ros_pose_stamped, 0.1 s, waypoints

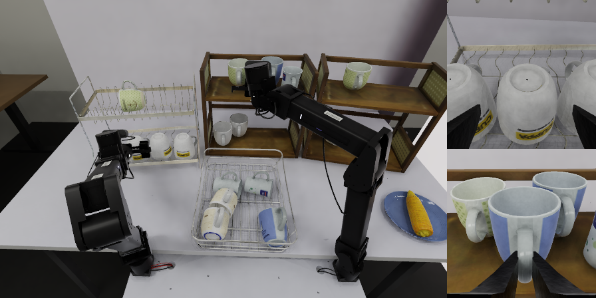R 440 -48 347, 98 -6 -21, -6 -100 0, 13. L 349 408 141, 90 12 -42, 13 -99 -1, 87. Camera -322 50 704, 76 2 -65, 2 -100 0
right_pose: {position: {x: 0.4405, y: -0.0484, z: 0.3471}, orientation: {x: 0.779, y: -0.023, z: 0.627, w: 0.018}}
right_gripper: {position: 0.0131}
left_pose: {position: {x: 0.3492, y: 0.4076, z: 0.1410}, orientation: {x: -0.840, y: -0.053, z: -0.539, w: 0.038}}
left_gripper: {position: 0.0868}

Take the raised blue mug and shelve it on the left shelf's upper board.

right_pose: {position: {x: 0.4405, y: -0.0484, z: 0.3451}, orientation: {x: 0.778, y: -0.017, z: 0.628, w: 0.009}}
right_gripper: {position: 0.0000}
left_pose: {position: {x: 0.3491, y: 0.4073, z: 0.1404}, orientation: {x: -0.838, y: -0.053, z: -0.542, w: 0.039}}
left_gripper: {position: 0.0875}
